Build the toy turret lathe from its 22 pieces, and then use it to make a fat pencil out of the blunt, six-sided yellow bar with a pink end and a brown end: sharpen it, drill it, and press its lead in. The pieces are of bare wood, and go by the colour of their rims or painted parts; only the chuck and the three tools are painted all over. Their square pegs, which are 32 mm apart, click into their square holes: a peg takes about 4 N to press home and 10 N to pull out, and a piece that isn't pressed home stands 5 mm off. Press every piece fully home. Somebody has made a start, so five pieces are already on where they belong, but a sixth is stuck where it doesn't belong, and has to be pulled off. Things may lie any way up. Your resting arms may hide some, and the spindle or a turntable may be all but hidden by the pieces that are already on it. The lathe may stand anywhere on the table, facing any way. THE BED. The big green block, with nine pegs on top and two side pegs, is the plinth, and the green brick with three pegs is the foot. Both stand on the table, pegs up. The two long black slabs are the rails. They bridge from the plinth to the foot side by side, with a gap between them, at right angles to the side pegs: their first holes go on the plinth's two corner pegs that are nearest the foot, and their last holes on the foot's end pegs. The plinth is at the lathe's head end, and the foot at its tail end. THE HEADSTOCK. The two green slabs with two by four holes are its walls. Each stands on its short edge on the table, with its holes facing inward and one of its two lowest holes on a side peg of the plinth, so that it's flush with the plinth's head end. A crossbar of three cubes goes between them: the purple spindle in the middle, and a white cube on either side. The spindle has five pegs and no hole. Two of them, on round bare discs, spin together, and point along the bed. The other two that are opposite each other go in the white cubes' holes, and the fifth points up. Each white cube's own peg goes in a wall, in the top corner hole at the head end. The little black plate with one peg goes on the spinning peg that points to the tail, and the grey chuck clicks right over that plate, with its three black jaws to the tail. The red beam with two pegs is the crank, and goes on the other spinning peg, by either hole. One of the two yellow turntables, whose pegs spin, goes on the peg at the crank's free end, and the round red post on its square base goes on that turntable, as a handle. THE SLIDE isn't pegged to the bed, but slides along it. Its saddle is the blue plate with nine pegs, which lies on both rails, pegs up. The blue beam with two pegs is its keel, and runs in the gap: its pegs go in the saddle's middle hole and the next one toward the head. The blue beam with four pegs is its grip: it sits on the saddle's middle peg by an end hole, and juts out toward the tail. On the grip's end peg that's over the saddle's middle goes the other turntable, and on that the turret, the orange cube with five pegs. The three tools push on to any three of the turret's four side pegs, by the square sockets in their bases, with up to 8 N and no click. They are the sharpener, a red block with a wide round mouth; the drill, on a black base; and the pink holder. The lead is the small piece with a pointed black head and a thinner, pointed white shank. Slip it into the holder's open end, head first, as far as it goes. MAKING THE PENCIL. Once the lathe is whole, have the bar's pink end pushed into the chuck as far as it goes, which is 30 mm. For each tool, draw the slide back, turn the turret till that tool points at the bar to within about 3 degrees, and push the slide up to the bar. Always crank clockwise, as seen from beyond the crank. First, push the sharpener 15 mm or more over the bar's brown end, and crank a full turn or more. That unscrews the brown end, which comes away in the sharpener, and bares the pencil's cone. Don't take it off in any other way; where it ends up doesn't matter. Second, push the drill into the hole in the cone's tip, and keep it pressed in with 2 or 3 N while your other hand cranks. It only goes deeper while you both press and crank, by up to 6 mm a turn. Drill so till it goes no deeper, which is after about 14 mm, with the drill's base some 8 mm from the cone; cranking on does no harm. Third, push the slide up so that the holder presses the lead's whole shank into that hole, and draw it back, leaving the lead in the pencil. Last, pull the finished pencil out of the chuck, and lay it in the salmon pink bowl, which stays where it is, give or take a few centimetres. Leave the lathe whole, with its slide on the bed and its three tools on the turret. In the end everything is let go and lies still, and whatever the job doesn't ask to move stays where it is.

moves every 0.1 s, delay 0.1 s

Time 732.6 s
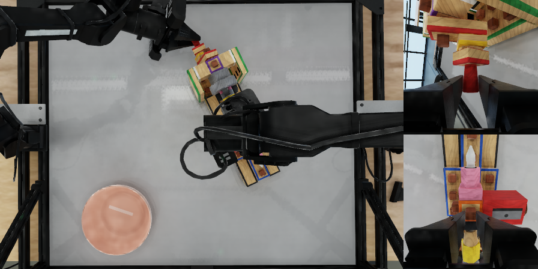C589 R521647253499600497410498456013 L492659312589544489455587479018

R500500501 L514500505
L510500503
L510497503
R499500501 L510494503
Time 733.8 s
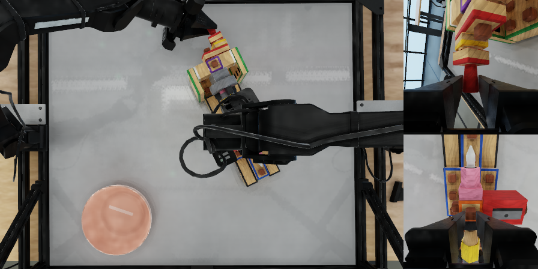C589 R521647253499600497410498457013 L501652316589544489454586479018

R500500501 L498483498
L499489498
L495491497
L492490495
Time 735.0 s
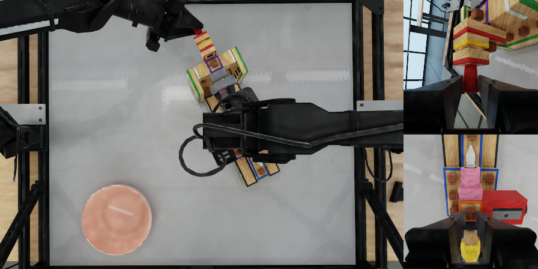C589 R521647254499600497410498456013 L491643312589544489455587479018

R500500501 L488507493
L491506495
L494508496
L494511496
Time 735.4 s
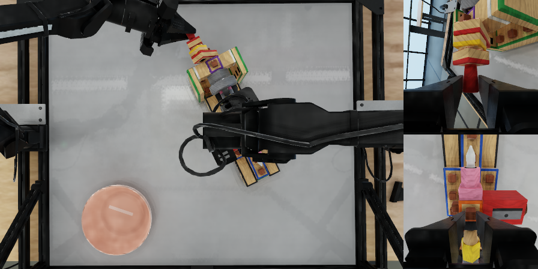C589 R521647254499600497410498456013 L488646310589543489455587479018

L493513495
L495511497
L499511498
L501513499
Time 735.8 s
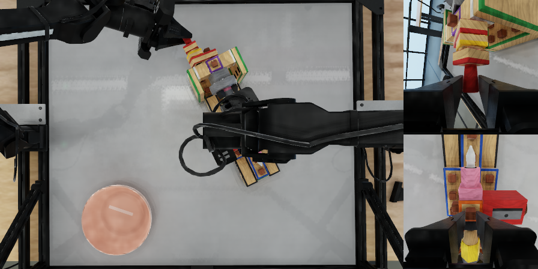C589 R521647254499600497410498456013 L486651309589544489455587478018

L501514499
L501511499
L503509500
L505508500
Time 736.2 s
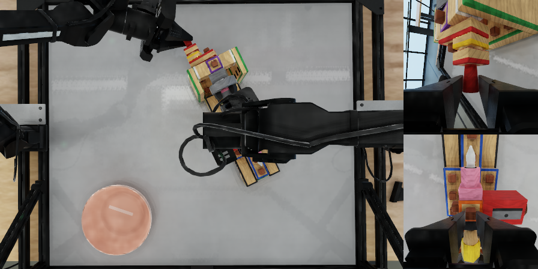C589 R521647254499600497410498456013 L487654310589544489455587479018

L505507501
L505506501
L505506501
L504505501
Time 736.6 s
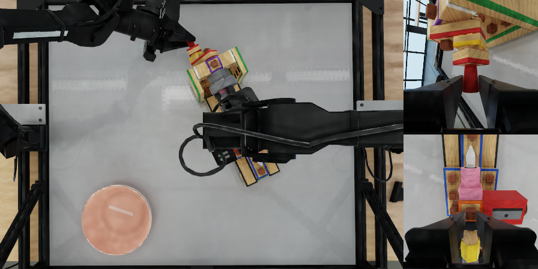C589 R521647254499600497410498456013 L489657310589544489455587479018

L504504500
L504502500
L504502501
L504502501
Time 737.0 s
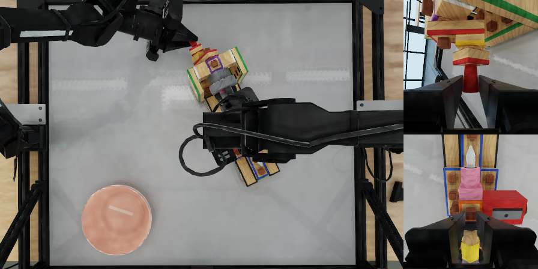C589 R521647254499600497410498456013 L490658311589544489455587479018

L505501501
L505501500
L505501501
L505501501
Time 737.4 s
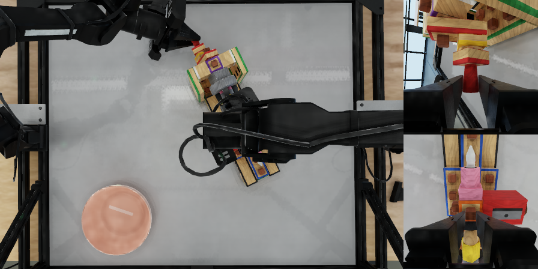C589 R521647254499600497410498456013 L491659312589544489455587479018

L505501501
L505501501
L505501500
L504501500
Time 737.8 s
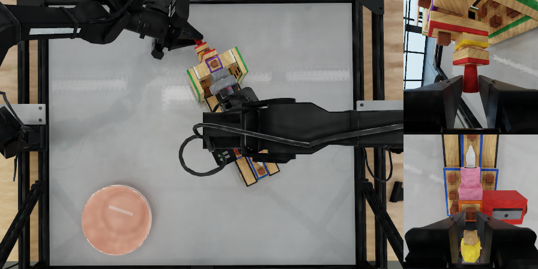C589 R521647254499600497410498456013 L493659313589544489455587479018

L502500499
hold
hold
L500501498
L500501498
L501501499
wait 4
R499500502 L505499502
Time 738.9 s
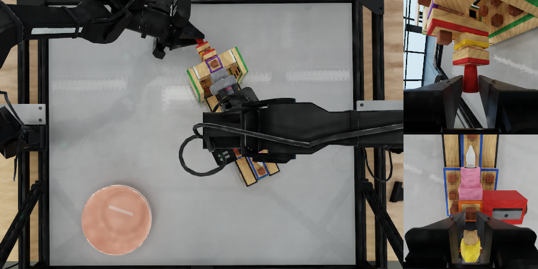C589 R521647254499600497410498456013 L494659313589544489455587479018

R498500503 L510497505
R499500503 L512496506
R499499503 L511493505
R499500502 L511490505
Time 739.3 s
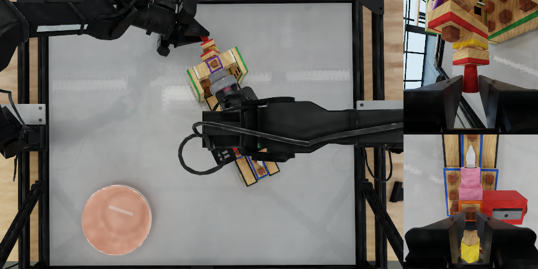C589 R521647254499600496410498456013 L498658315589544489455587479018

R499500502 L509489505
R499500502 L507487504
R499500503 L505485502
R499500503 L503485502
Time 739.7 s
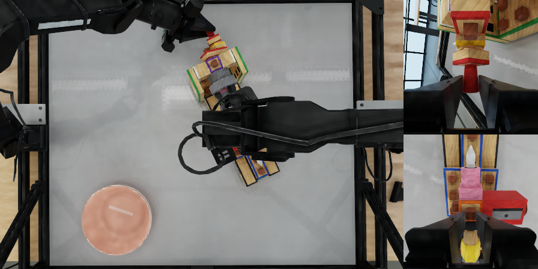C589 R521647254499600496410498456013 L500654316589545489454586479018

R499500502 L501483501
R499500503 L498484499
R499500503 L497484498
R499500502 L494485498
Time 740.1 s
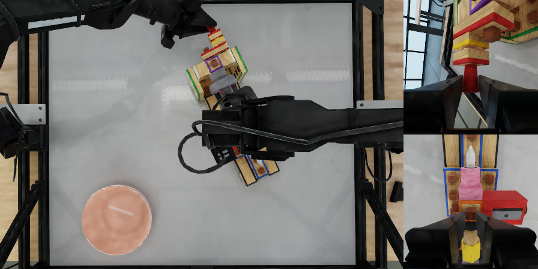C589 R521647254499600496410498456013 L500648316589544489454586479018

R499500502 L492487496
R499500502 L491489496
R499500502 L490492495
R499500502 L487494494
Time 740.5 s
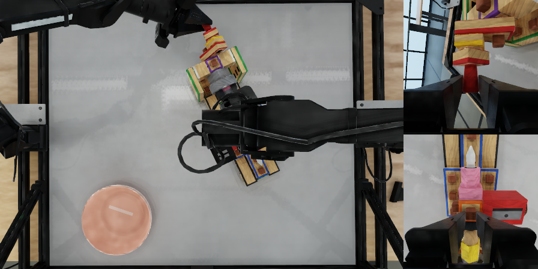C589 R521647254499600496410498456013 L497644315589544489455586478018

R499500502 L487496494
R499500502 L487500494
R499500502 L487502493
R499500502 L487503494
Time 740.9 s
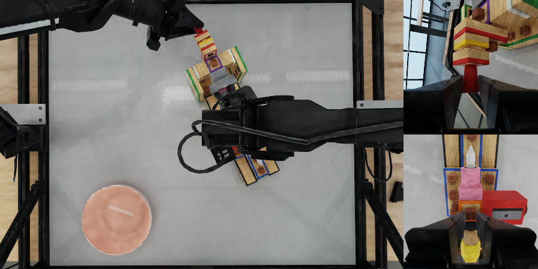C589 R521647254499600496410498456013 L492643312589544489455587479018

R499500502 L489507494
R499500502 L490510494
R499500502 L491510495
R499500502 L493513496
